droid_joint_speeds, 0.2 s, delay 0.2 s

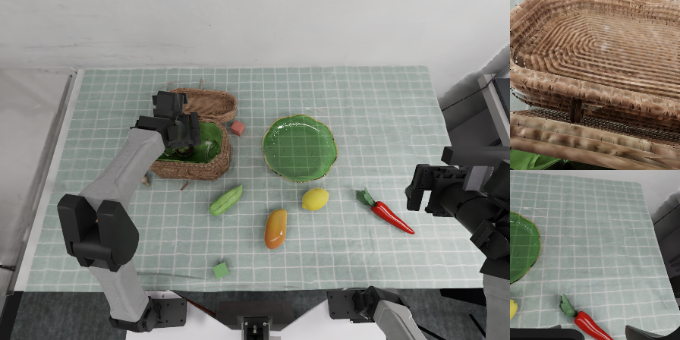R joints -18 64 72 -55 -2 -15, 258 -391 234, 67 -19 -72, -11 -98 15, 74. L joints -11 127 104 -38 -9 -13, 499 219 43, 49 7 -87, 8 -100 -3, 72. Camera 149 0 755, 33 -1 -94, -4 -100 0

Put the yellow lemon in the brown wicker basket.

[-0.52, -0.09, -0.06, -0.12, -0.10, -0.33, 0.00, -0.06, -0.15, 0.25, -0.42, -0.01, -0.02, 0.01]
